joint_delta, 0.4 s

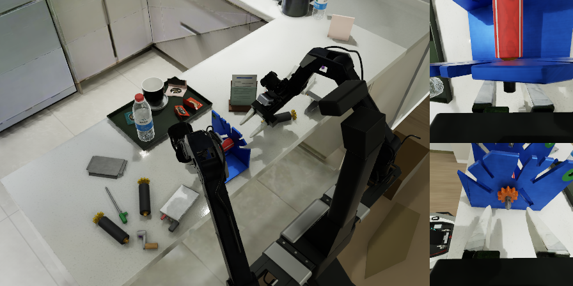R joints 7 136 -68 -11 64 -66, 408 -115 90, 11 93 -36, 99 -6 14, 52. L joints -23 133 -83 12 -22 71, 426 89 72, 23 -52 -82, -95 6 -30, 33. Camera -235 649 1148, 48 -45 -75, -69 -73 0

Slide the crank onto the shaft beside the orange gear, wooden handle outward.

R500500500500500500501 L524435506573493520501
